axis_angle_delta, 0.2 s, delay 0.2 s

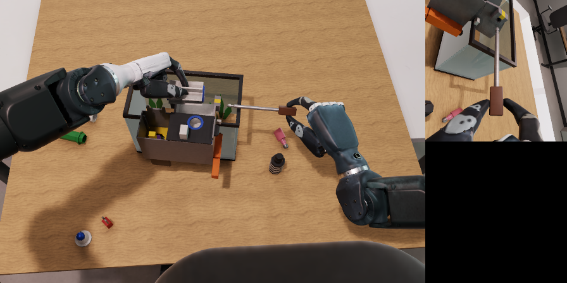R 507 -133 222, 63 55 -54, 69 -9 72, 15, tips 11 98 172, 12 135 181, -3 97 122, -22 100 124, -41 101 123. L 528 61 278, -9 -63 -77, 99 -15 1, 2, tips -10 104 172, -10 130 183, 4 98 123, 23 100 124, 41 103 123. Camera 109 34 886, 45 -2 -89, -5 -100 0

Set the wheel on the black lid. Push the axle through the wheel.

right position: 0.0 0.0 0.0; gripper: 0.0; thumb: 0.0 0.0 0.0; index: 0.0 0.0 0.0; little: 0.0 0.0 0.0
left position: 0.3 -1.2 -0.6; rotation: -0.29 -0.92 -0.25 0.4; gripper: 0.0; thumb: 0.0 0.0 0.0; index: 0.0 0.0 0.0; little: 0.0 0.0 0.0
